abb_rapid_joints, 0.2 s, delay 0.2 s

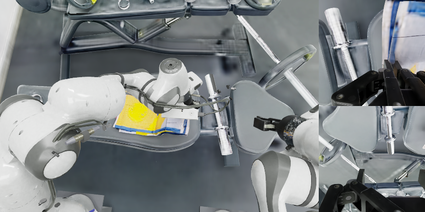R joints -3 -64 -6 -160 -3 125 -9, 347 -353 401, 49 0 -87, -4 100 -2, 88. L joints -1 23 -40 -121 0 145 -35, 447 -110 134, -7 -26 -96, 5 96 -27, 9. Camera 72 -17 1126, 37 2 -93, 10 -99 1
T_ROB_R: MoveAbsJ [-2.9,-63.7,-6.3,-160.2,-2.9,125.4,-9.4], vmax, fine, tool0;
T_ROB_R: g_MoveTo 88.2;
T_ROB_L: MoveAbsJ [-0.6,22.9,-39.8,-120.7,0.2,144.8,-34.7], vmax, fine, tool0;
T_ROB_L: g_MoveTo 9.1;

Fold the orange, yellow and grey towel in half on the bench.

T_ROB_R: g_MoveTo 88.8;
T_ROB_L: MoveAbsJ [16.7,10.3,-49.8,-130.8,-21.2,145.1,-10.7], vmax, fine, tool0;
T_ROB_L: g_MoveTo 0.0;
